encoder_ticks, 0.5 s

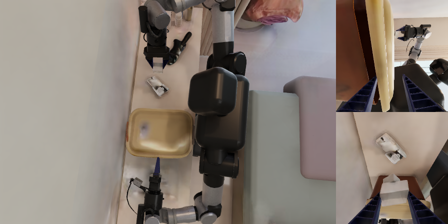R joints 41 -122 -67 -109 -139 78 25, 300 -215 258, -2 34 -94, -99 -12 -3, 50. L joints 3 49 23 -93 142 101 83, 242 239 208, 7 -100 0, 0 0 100, 51. Camera 200 178 1227, 2 -17 -98, -99 -13 0
2515,663,1290,808,469,2939,2337,50,2080,2610,2307,991,3658,3195,2991,51

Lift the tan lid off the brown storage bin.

2515,663,1291,808,469,2939,2337,8,2102,2659,2280,979,3706,3160,3019,50
